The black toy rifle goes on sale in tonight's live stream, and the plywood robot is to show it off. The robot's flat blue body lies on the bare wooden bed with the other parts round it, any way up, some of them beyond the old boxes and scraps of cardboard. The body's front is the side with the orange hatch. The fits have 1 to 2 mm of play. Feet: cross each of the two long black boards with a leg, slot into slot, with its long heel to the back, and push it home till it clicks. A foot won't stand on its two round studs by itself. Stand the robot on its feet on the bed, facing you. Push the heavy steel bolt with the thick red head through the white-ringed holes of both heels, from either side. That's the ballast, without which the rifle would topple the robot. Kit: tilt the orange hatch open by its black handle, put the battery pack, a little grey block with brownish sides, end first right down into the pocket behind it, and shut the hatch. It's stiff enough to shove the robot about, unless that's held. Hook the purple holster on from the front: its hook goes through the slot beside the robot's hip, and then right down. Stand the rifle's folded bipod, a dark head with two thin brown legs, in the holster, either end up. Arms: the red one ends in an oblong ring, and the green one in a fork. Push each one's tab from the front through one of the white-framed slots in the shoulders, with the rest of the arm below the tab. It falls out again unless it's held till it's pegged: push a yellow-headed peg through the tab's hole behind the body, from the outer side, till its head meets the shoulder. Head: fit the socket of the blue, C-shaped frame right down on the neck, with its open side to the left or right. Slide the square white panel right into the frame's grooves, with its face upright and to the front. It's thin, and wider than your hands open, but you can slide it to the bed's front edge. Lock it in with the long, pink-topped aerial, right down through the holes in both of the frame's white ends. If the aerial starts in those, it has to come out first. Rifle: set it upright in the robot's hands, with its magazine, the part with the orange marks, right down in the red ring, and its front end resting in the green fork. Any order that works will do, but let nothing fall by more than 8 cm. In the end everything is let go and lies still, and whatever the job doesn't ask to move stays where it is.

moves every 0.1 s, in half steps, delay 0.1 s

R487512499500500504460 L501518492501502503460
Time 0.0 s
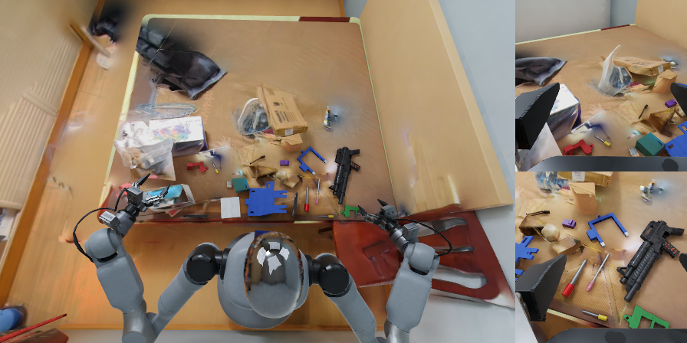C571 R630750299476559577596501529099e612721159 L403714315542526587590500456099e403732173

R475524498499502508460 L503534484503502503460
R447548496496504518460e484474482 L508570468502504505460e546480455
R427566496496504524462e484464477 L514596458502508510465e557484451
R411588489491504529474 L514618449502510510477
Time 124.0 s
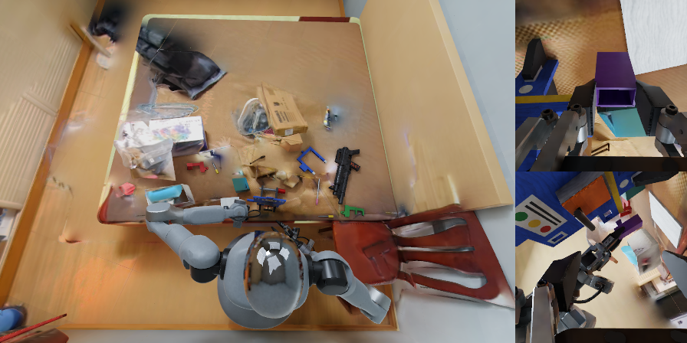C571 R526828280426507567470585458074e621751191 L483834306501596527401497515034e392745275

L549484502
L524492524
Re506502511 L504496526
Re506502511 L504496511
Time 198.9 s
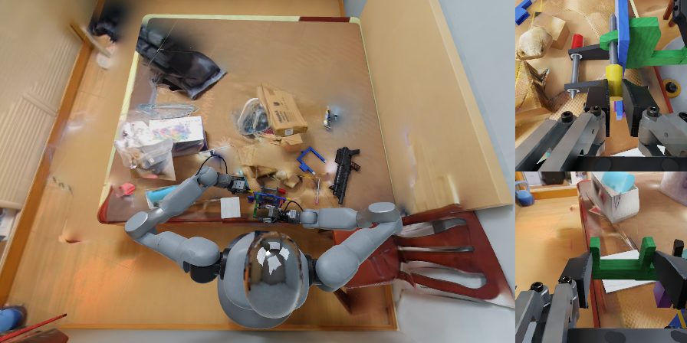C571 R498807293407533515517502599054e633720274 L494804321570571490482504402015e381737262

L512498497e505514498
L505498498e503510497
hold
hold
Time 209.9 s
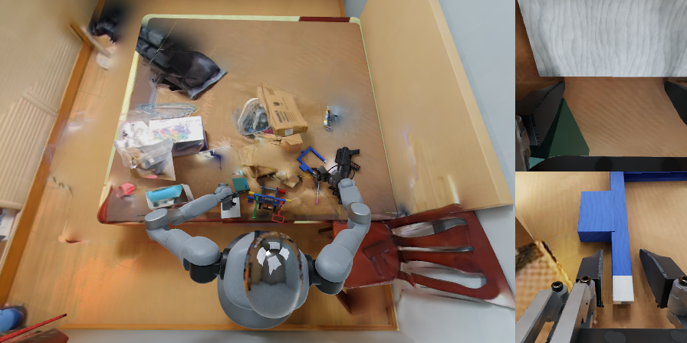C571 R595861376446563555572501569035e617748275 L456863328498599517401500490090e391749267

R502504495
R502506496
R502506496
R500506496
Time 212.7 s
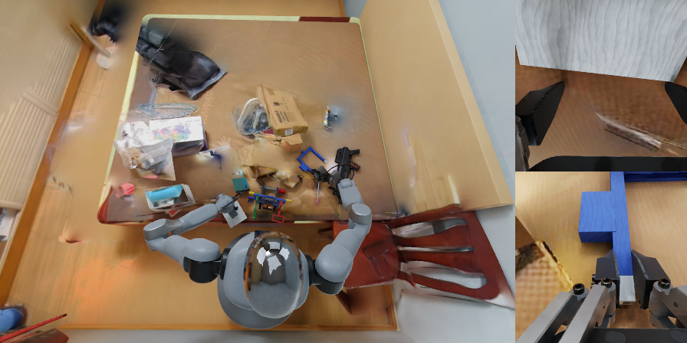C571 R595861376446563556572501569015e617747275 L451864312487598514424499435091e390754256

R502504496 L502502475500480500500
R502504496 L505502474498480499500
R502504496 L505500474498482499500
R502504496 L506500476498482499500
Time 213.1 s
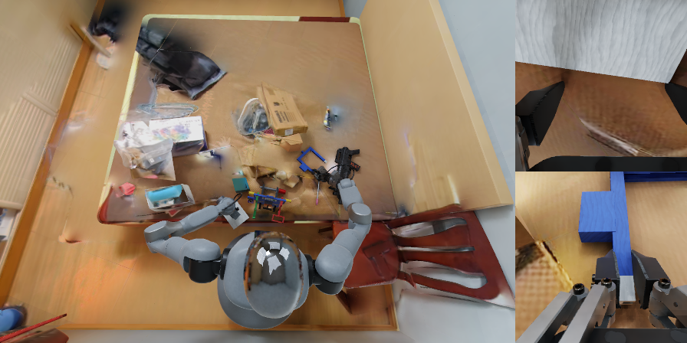C571 R595861376446563556572501569015e617747275 L451864308486598512434499425091e391756254

R501504498 L507502475498480499500
L508502477500480500500
L507500475498480499500
L506500476498482499500
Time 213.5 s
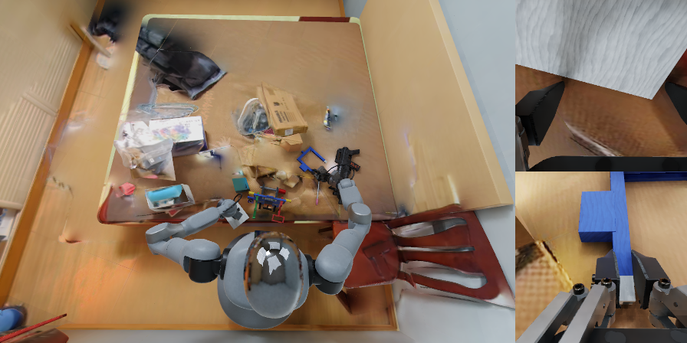C571 R595861376446563555572501569015e617747275 L452864304484598510446499416091e392757252

L506500481500484500500
L506502487500492500500e507512484
L502502495e504508486
L502500496
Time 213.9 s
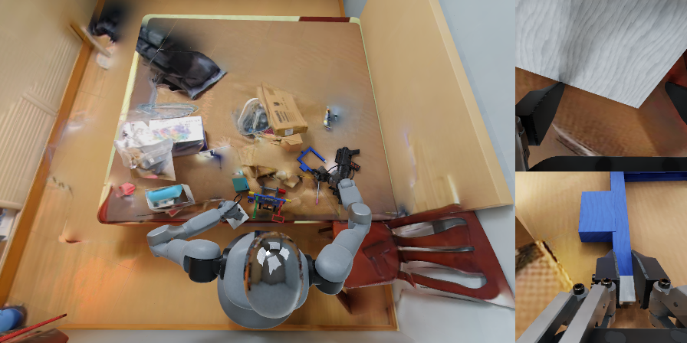C571 R595861376446563555572501569015e617747275 L452864301483598508454499411091e393759249

L502500496
L502500496
L502500496
L502500496
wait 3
R502486496 L497482501
R501468494 L495462502
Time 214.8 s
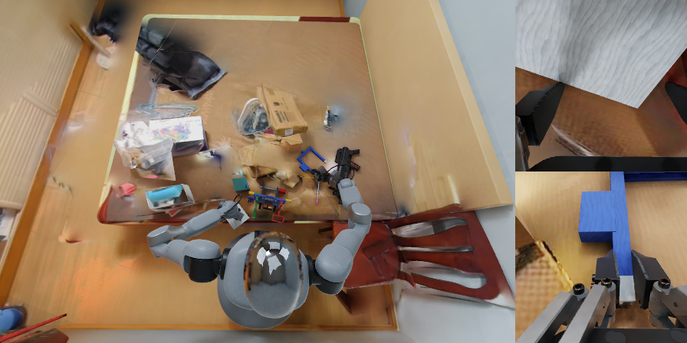C571 R595861376446564555572501569015e619746274 L453863300483598507454499411091e392759249

R487434485508498497490 L506444501494492480500
R465406485518494495490 L521436498489484460500
R426394460531486490490 L521440492485478454500e456450447
R402394441541482486490 L530448476481476450500e464454443
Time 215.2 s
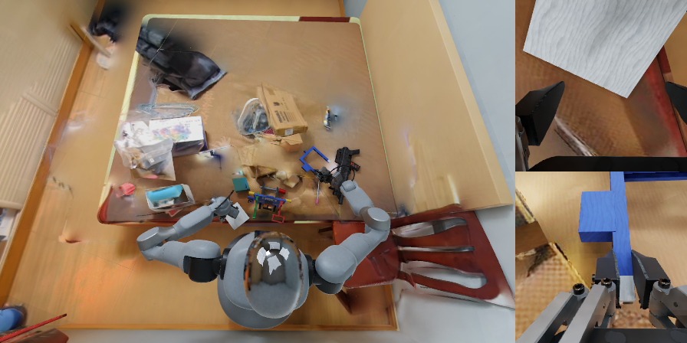C571 R596850372451563560572490569015e632735266 L456853298502600499461500408091e386752245

R389396424542480484490e555452415 L537462437478470462500
R393394426542480484490e543464418 L538474405476468476500
R398388430544482485490 L558478390467466481500
R402392430545484483490 L557478403460460487500
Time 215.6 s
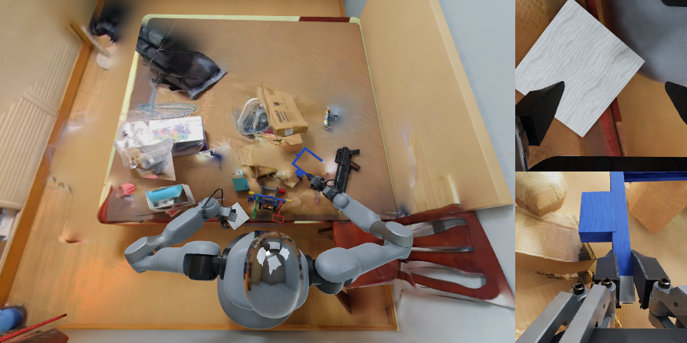C571 R580831358452551571558457570015e643724251 L465846282530594484481489402091e381746234

R404396426543482482490 L553480430460458487500e520526456
R405400423542482484490 L549482445461458485500e522528451
R412398428542484484490 L535490472465454480500
R413400426541484481490e509490460 L523496482467452476500
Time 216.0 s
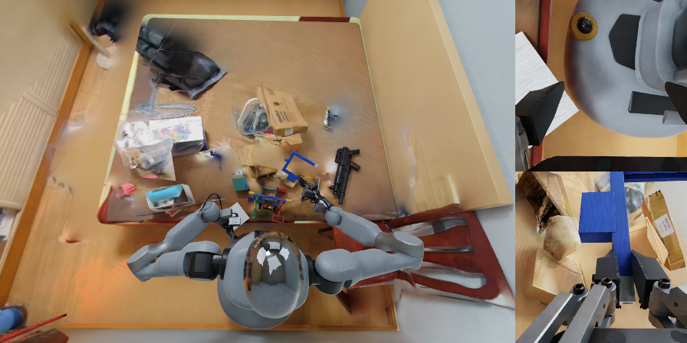C571 R564811344451535580540428556015e646719242 L477840267549582469508461408091e384749225

R414398427543484482490e506494463 L510502493469450477500
R417396430543484482490 L509502495469450477500
R418398428543484482490 L507504499471450476500
R419400427543484482490 L507506499472450474500
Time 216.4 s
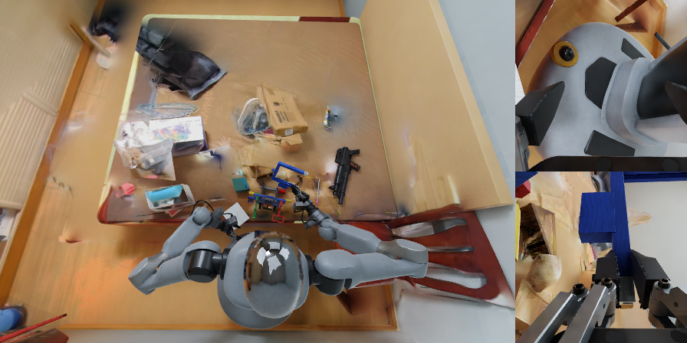C571 R548792329446518582520408533015e648717236 L482838264574562474527437427091e388751213

R423408431539486482490 L503508499472450474500e521500448
R429412438536486483490 L503508499470450474500e521498452
R443444451527490488490 L501510498471452476500
R459478464519492491490e494526493 L503508497471452476500
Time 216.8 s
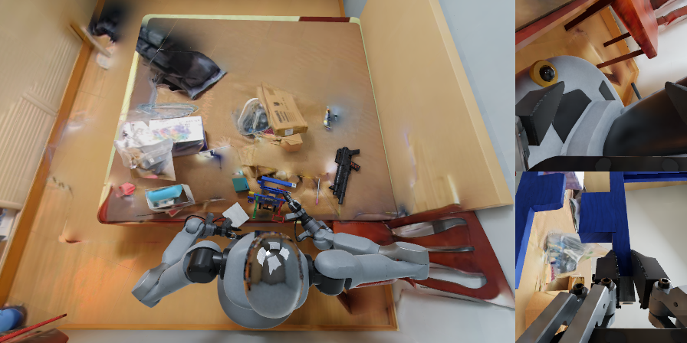C571 R534776316439503579503400506015e648717234 L485837264591541493534418454091e394752201

R478508481511494496490e492530492 L504506500472450474500
R496522500 L504508500472450474500
R500516504 L504512500472450474500e546502450
L505512502472450474500e546502455
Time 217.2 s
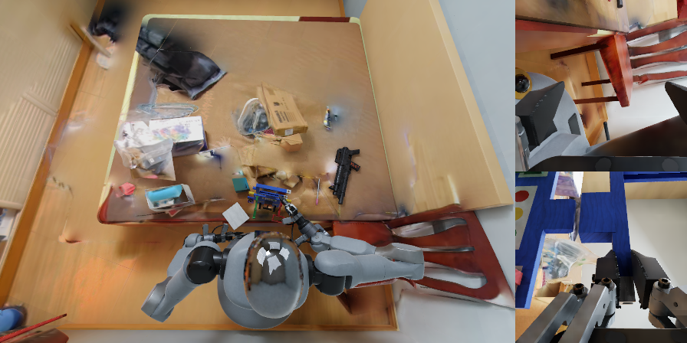C571 R530778312437501577499400501015e647721234 L488837266595523522527405483091e406754188

R498492504 L503534503474448480500
R497490503 L498550510478444481500
R497492503 L467568510482442487500
R497492501 L444580503483440490500
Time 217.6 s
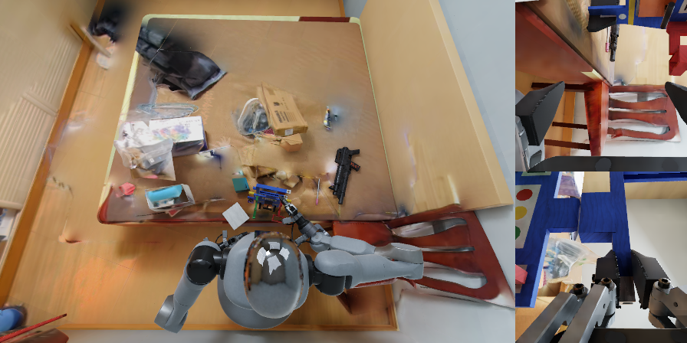C571 R530778312437501577499400500015e646722234 L488843268583514555512401507091e420757179

R497492501 L420584497495440491500
R497494501 L411584493508442492500e561552525
R497494501 L412576491512450497500e543560550
R499494502e499504488 L428568485513462499500
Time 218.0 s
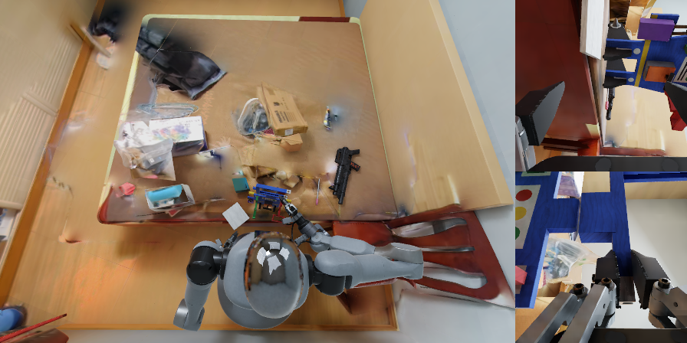C571 R530778312437501577499400500015e646722234 L472856270553506585500400507091e435764179

R499494502e499506488 L451552487509474500500
R499494502 L462540492504482500500
R499494502 L477522497502490501500
R499496502 L492514499
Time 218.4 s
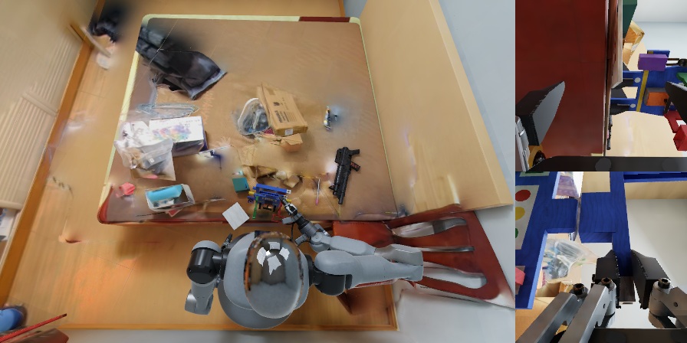C571 R530778312437500577499400500015e646722232 L462863268538499593499400499091e441774189

R499496502 Le490500502
R497494501 Le488500503
R497494501
R497496501
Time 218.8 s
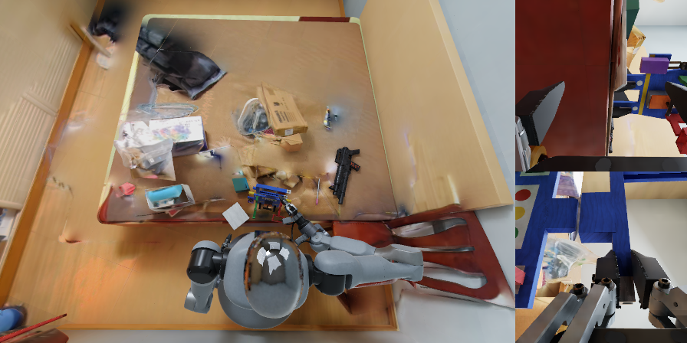C571 R530778312437500577499400500015e646722232 L462864268536499593499400499091e440774190

R497494501
R497494501
R499494502
R499494502
R497494501
R497494501
R497494501
R497494501
R497494501
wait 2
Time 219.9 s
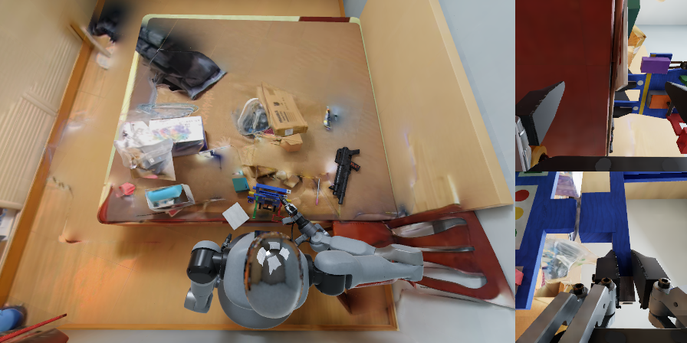C571 R530778312437500577500400500015e646722232 L462864268537499593499400499091e440774190

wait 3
R501500498
R501502494499502502490
R500502496
R500504496
R501504498
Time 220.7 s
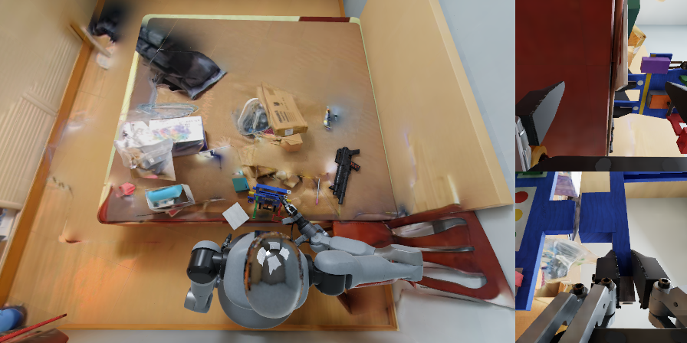C571 R530777311437500578500400500015e646723232 L462864268537499593499400499091e440774190

R501504498
R501504498
R501506498
R501506498
R500506500
R500508500e498508490
R500512500e497510488
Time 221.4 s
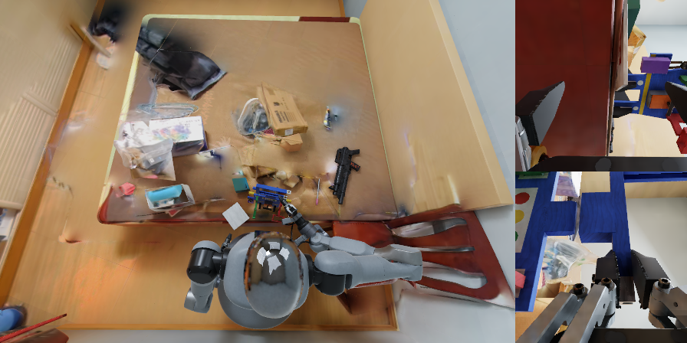C571 R529778311437500578501400500015e646723232 L462864268537499593499400499091e440774190

R502512501
R502512501
R502512501
R500512500
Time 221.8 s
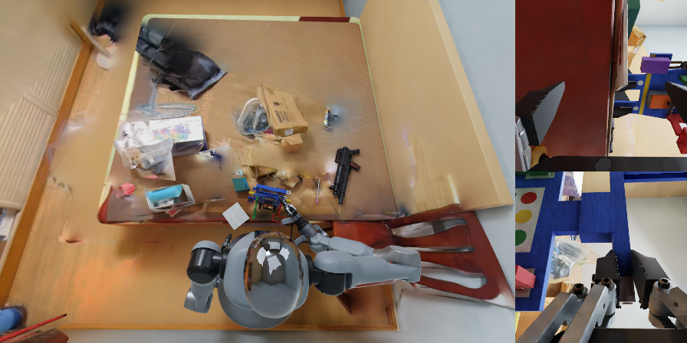C571 R530780311437500578501400500015e646725231 L462864268537499593499400499091e440774190

R500512500
R501512498
R501512498
R501514498
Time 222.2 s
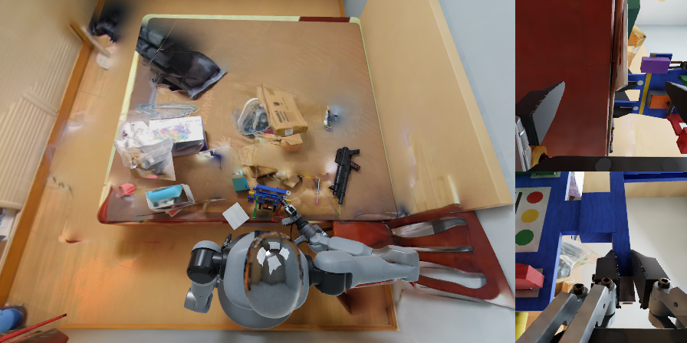C571 R530782311437500578501400500015e645726231 L462864268537499593499400499091e440774190

R501514498
R501514498e496512489
R500512500e497512488
R502512501
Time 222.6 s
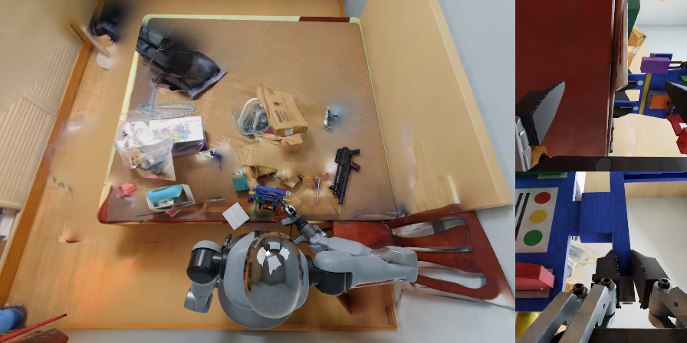C571 R529784311437500578501400500015e645728231 L462864268537499593499400499091e440774190

R502512501
R500512500
R500510500
R500506500
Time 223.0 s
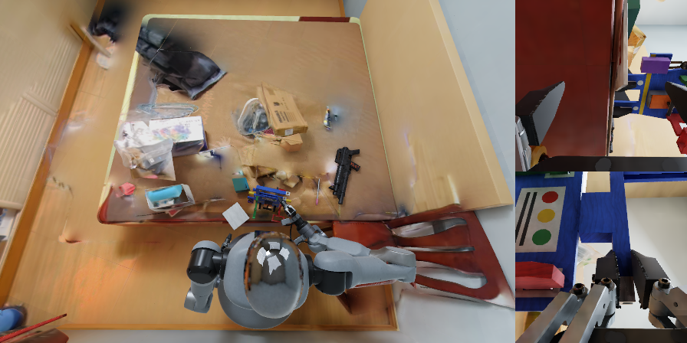C571 R530786311437500578501400500015e644729230 L462864268537499593499400499091e440774190

hold
hold
hold
R501502498500500500514 L500500500500500500460
R501502498500500500514 L500500500500500500460
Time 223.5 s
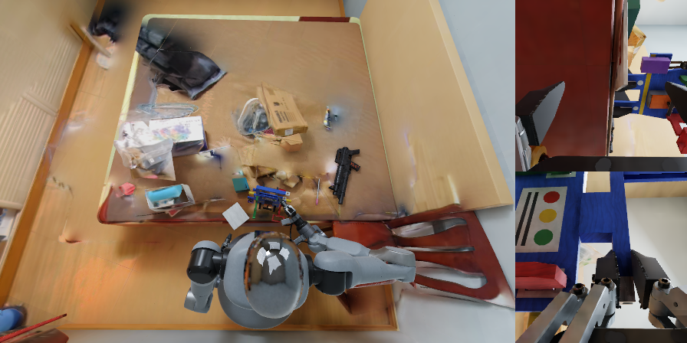C571 R530786311437500578501400500015e644730230 L462864268537499593499400499086e440774190

R500502500500500500512 L500500500500500500460
L500500500500500500472
L500500500500500500483
L500500500500500500492
